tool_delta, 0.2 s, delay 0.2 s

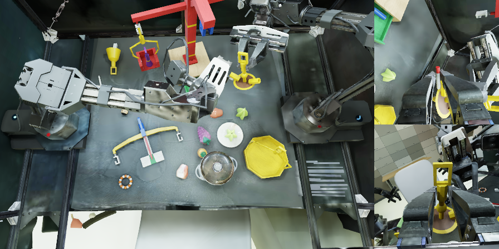R 144 496 312, -49 -11 -87, -84 33 43, 15. L 97 552 315, 37 59 72, 34 -80 48, 5. Camera 828, 0 96 29, 100 0 0

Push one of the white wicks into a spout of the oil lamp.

R498500500500499501485 L511500500500500500495
